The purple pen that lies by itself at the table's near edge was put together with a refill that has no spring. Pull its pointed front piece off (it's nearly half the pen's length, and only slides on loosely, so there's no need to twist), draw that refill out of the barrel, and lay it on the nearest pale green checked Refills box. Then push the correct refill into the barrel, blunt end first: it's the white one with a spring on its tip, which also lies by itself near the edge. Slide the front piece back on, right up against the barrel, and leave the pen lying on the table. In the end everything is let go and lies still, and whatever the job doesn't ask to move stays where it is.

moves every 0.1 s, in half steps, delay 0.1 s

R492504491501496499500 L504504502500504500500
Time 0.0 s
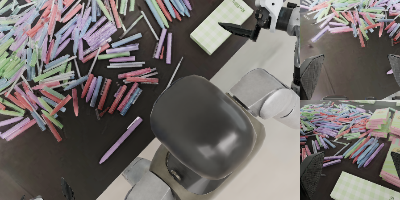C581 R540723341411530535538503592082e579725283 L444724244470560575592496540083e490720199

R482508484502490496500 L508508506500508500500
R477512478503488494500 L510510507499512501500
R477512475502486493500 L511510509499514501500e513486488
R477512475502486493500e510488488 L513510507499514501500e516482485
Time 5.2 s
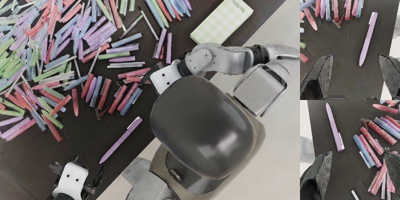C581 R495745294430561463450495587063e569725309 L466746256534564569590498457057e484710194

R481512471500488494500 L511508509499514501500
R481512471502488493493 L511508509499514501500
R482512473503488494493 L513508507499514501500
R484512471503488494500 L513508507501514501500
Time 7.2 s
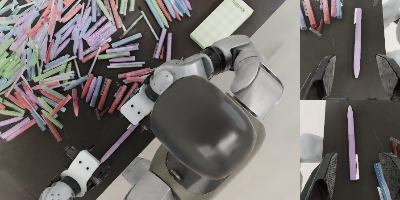C581 R485752278449570450430499571050e545728315 L473752260550566557576497436051e476710198

R490496490501494501500 L501496507
R490496493503494503500 L501498507503506503500
R490496493 L503498506503506503500
R489496491501496501500 L503498506501506501500
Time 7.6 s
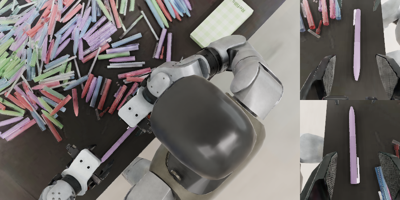C581 R484753277451571449428500570050e543728315 L473753260551565556575498434051e476711199

R489496491501494501500 L501498504
R489496494 L501498504
R493496496
R493492496 L498496504
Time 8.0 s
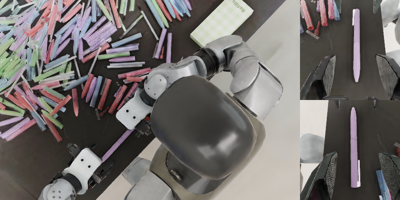C581 R483753276452571449427500568050e541728315 L474753261552565555574498433051e475711199

R493492498 L498496504
R494492500 L498494504
R494492500 L498494504
R494492500 L498494504
R494492500 L498494504
R493492498 L498494504
R494494500 L498496504
R496496498 L497496503
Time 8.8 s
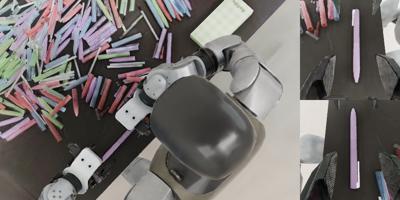C581 R483753276452571449427500568050e541728315 L474753261552565555574498433051e475711199

R496496498
R497496497
R499496499
R499496499
R497496497
R497496500
R499496499
R499496499
R497496500
R497496500
R496496498
R496496498
R497496500
R497496500
R496496498
R495508494500500503494 L504512502500502500494
R492518491500500503494 L507522504500502500494
R490526487501500501488 L510534505499502501488
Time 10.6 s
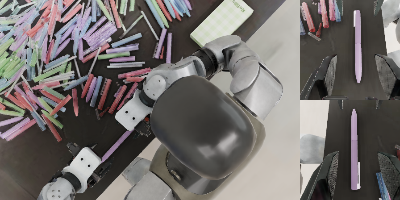C581 R483754275452571448426500568045e541728314 L474754262552565555573499432045e475712200

R490528487501500501488 L513538502499502501488
R490526487501500501492 L513534502499502501492
R492526491500500503494 L510530502499502499494
R493524493 L508528503
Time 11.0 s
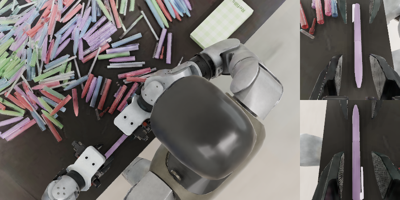C581 R482759273452571448426500568032e541729313 L475758262552565555573499432033e476715201

R496524496 L507530502
R497526497 L507532499
R499516499 L506524497
R497508500 L506514497
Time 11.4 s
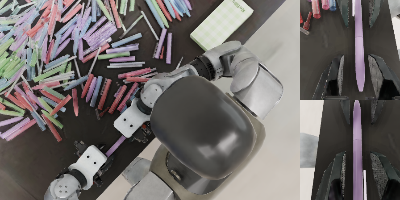C581 R481763272452571448426500568029e542730312 L475763262553565555573499432030e476717202

R497500500501500501494 L504506499500500500494
R499500499501502501494 L506504500500500500494
R499498499501500501488 L506504500500500500488
R499498499501500501488 L506504500500500500488
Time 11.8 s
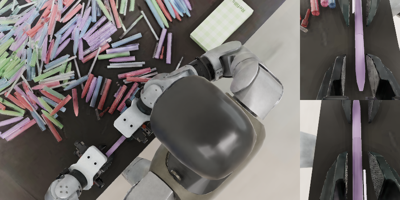C581 R481764273452571449427500568020e543730312 L475764262552565555573499432020e476717203

R499498499500500500489 L507504499499502499489
R499498499500500500492 L507502499499502499492
R499498499500500500494 L506504500499500499494
R499498499501500501495 L506502500500500500494
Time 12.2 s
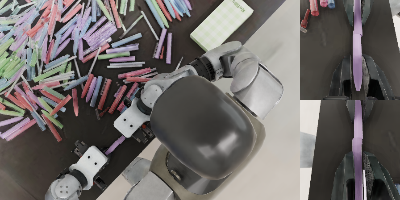C581 R481764273452571449427499568010e543730312 L475764262553565554572499431011e476717203

R499498499501500501495 L506502500500500500495
R499498499500500503504 L506502500500500500495
R501494499 L501504499499500499504
R503492500 L502504496
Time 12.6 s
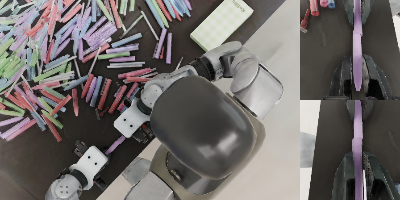C581 R481764273451571449427499568010e543730312 L475764262552565555573499431011e476717203

R504492502 L493504487
R504494504 L484504480
R505496506 L477504472
R506496503 L475504471
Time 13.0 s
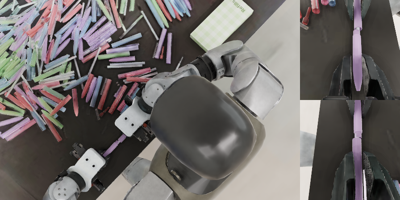C581 R482763274451571450427499569010e544730312 L474764261552565555572500431011e476717203

R506496503 L475504471
R506494503 L477504470
R503494503 L481504477
R507494507 L481504477
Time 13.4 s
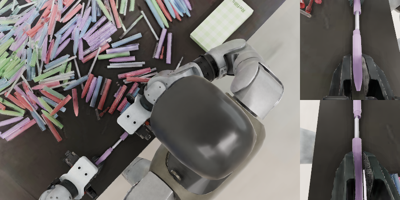C581 R483763275451571450427498569010e545729313 L470764256553565555572500431011e475716202

R512494510 L480504475e486484500
R511494509 L482504478e484480498
R510494507 L486504480
R511494509 L489504483
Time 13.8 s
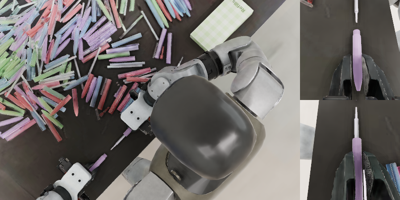C581 R485763277451571450427498569010e548728314 L467764253552565554572500431011e473714203

R512496510 L488504481
R507494504 L486502480
R504494502 L486502480
R503494500 L485502481e486486502
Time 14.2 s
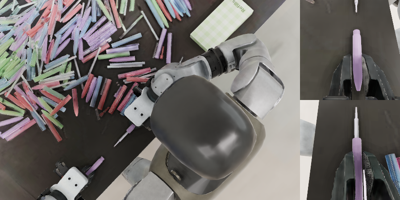C581 R487763279451571450427498569010e550727315 L465764251553565555572500431011e472714203

R503496500 L485502484e483484502
R503496500 L492504486
R503496500 L495504489
R503496500 L492502488
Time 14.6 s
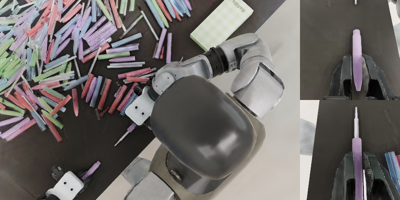C581 R487764280451571450427498569010e551727316 L463764248552565555572500431011e471713204

R501496499 L492502488
R501496499 L493502490
R501496499 L493502490e487488504
R503496500 L493502490e486486505
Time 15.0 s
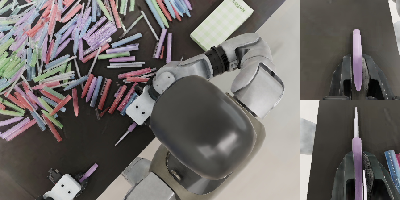C581 R488763280451571450427498569010e551727316 L461764247553565554572499431011e470712204

R503496500 L496502490
R503496500 L495502491
R501496499 L493502490
R501496499 L490502490
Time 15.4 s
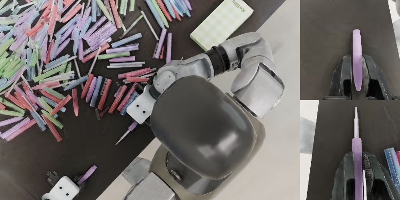C581 R488764281451571450427498569010e552727316 L460764246552565555573499431011e469711205

R501496499 L493502490
R503496500 L493502493
R501496499 L496502493e489490505
R501496499 L496502496e490490504
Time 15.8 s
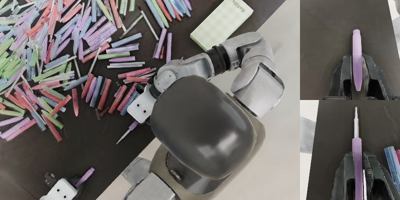C581 R488764281451571450427498569010e552727316 L459764245553565555572499431011e468711205

R500496497 L500502494
R500496497 L500504497
R500496497
R500496497 L499502496
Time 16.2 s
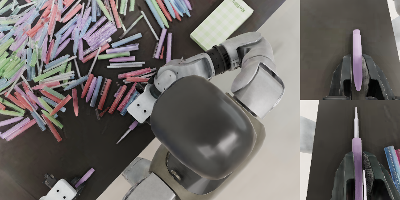C581 R488764281451571450427498569010e552727316 L459764244553565554572499431011e467710206

R500496497
R500496497
hold
hold
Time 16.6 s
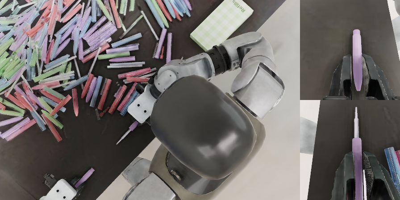C581 R488763281451570449427498568010e552727316 L459764244553565554572499431011e467710206

hold
hold
L499502499499500501516
L501502499500500500516
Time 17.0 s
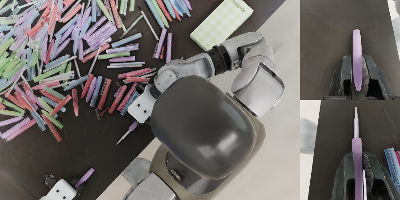C581 R488763281450570449427498568010e552727316 L459764244553565555572499431015e467710206

L500502500500500500511
hold
hold
hold
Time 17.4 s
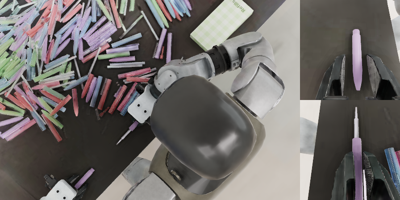C581 R488763281450570449427498568010e552727316 L459764244553565555572499431026e467710206

hold
L508500509
L516500517
L523500522
L525498523
L526498525
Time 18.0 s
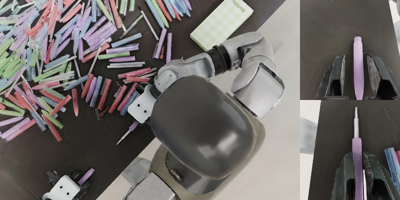C581 R488763281451570449427498568010e552727316 L461764247552565555573499432026e467709205

L526498525
L526498525
L518498516
L518498516
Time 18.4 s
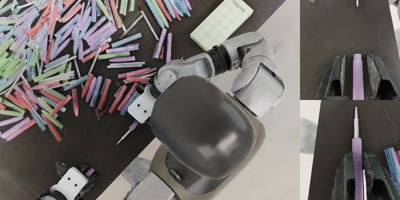C581 R488763281451570449427498568010e552727316 L466764252553565555573499432026e467707203

L519496520
L525496523
L518498516
L518498516
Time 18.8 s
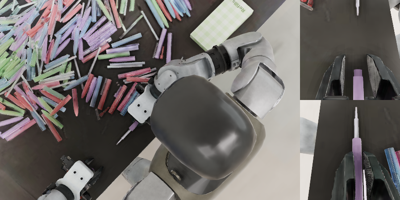C581 R488763281450570449427498568010e552727316 L469763255552565555573499432026e467706203

L519498518
L525496523
L526498525
L526498525
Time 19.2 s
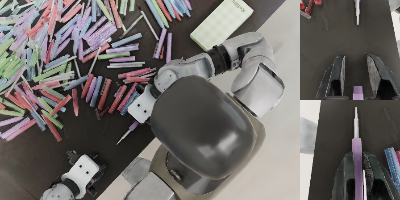C581 R488763281450570449427498568010e552727316 L472763258552565555573498432026e467706203

L519498520
L521498522
L523498525
L526498528
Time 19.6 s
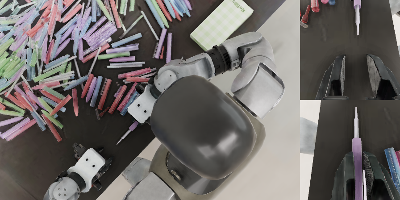C581 R488763281451570449427498568010e552727316 L475764262552566555573499432026e467707204

L519498518
L519498518
L522500520
L528500526
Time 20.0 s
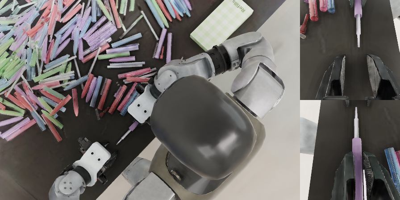C581 R488763281451570449427498568010e552727316 L478764265552565555573499432026e467708204

L529500525
L530502524
L530502524
L529504522
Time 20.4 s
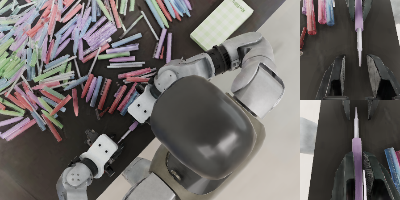C581 R488763281451570449427498568010e552727316 L482764270552565555573499432026e467710205

L521504513
L513504505
L507502499
L506502497497502500494
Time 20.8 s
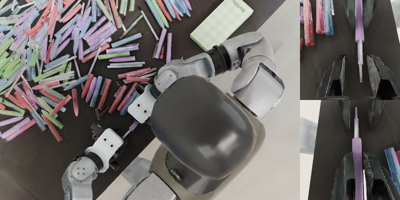C581 R488763281451570449427498568010e552727316 L484764272552565555573500432026e467712207

L506502497497502500494
L506502497497502500488
L507502496497504500489
L509502495497504500491
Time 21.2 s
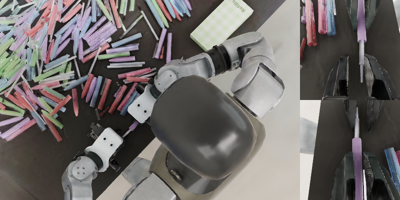C581 R488763281450570449427498569010e553727316 L484764273552565555573500432012e467712207

L507502496499502499493e507508499
L506502497499502499495e509508497
L503502497499502501495
hold
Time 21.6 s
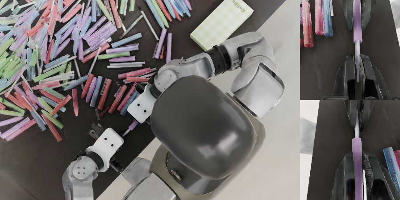C581 R488763281450570449427498569010e553727316 L484764272553565555572499431005e467713207

L503502497
L501502499499500501504
L493502490
L486502480
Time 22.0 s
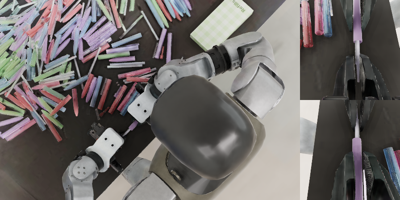C581 R488763281450570449427498569010e553727316 L484764272553565555572499431005e468712206

L478502474
L477502475
L475502474
L475500474
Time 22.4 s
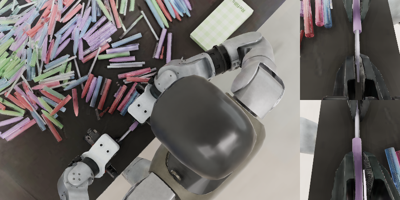C581 R488763281451570449427498568010e553727316 L481764268553565555572500431005e468710205

L474500472
L477500475
L477500475
L475500474
